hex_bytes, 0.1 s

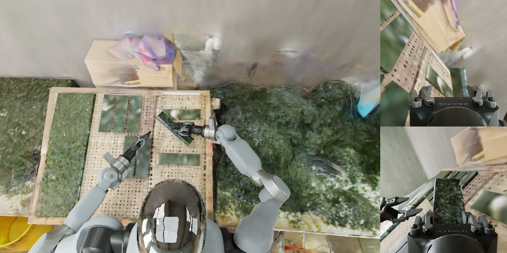R -70 1048 718, -93 21 30, 36 38 85, 52. L -201 1042 665, 51 2 86, 48 -84 -27, 72. Camera 1269, 2 82 57, 100 -2 0

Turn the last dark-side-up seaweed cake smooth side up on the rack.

80178F83A7F591799DA6474F8657A573782F6C34B9
